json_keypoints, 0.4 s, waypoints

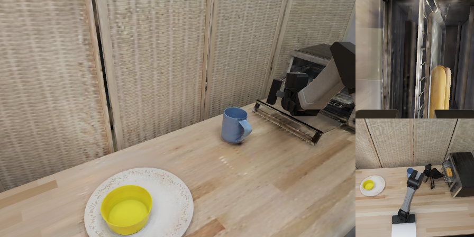R 377 -407 106, 24 -95 -20, 5 -20 98, 7. Camera -2 468 497, 71 -48 -52, -55 -84 2
{"arm": {"points": [348.6, -293.0, 130.2, 376.7, -404.2, 92.6, 378.0, -409.5, 118.7]}}

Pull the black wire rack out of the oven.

{"arm": {"points": [347.3, -246.6, 125.7, 373.9, -358.5, 89.8, 375.3, -362.6, 109.4]}}
